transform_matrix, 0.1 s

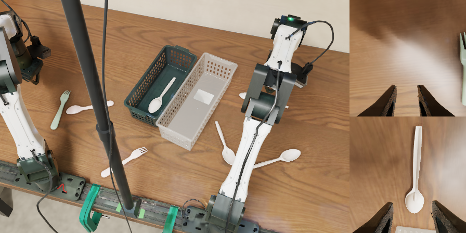R 476 -318 83, 1 -2 -100, -100 4 -1, 43. L 297 443 76, 0 2 -100, -17 -99 -2, 26. Camera -278 -197 977, 52 14 -84, 26 -97 0
right matrix: -0.042 -0.999 0.009 0.476 -0.999 0.042 -0.018 -0.318 0.018 -0.010 -1.000 0.083; gripper: 0.043
left matrix: 0.986 -0.165 0.003 0.297 -0.165 -0.986 0.022 0.443 -0.001 -0.022 -1.000 0.076; gripper: 0.026

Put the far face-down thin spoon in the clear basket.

right matrix: -0.043 -0.999 0.008 0.476 -0.999 0.042 -0.017 -0.318 0.017 -0.009 -1.000 0.083; gripper: 0.042
left matrix: 0.978 -0.205 0.023 0.289 -0.206 -0.978 0.028 0.417 0.017 -0.032 -0.999 0.083; gripper: 0.031
